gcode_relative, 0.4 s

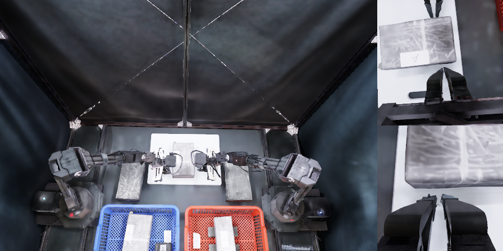R 180 -77 46, 2 56 -83, 100 0 3, 0. L 167 75 29, -2 -52 -85, -100 1 2, 0. Camera -211 -1 1255, 46 -2 -89, 1 -100 3

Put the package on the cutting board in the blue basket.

T1 G91 G1 X19.7 Y-2.5 Z-0.6 A0.0 B-0.2 C-0.2 S0.0
T2 G91 G1 X18.7 Y0.9 Z0.2 A0.0 B0.0 C0.1 S0.6
